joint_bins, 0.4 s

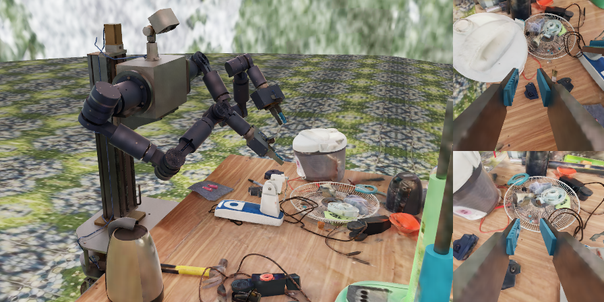R joints 146 -107 28 77 6 -83 -129, 555 -40 175, 71 24 -66, 31 -95 0, 28. L joints -129 -108 134 -117 3 122 -28, 506 185 266, 59 -20 -78, -33 -94 0, 26. Camera 950 -1740 846, -32 88 -34, 94 34 0

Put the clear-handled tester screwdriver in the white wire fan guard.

done
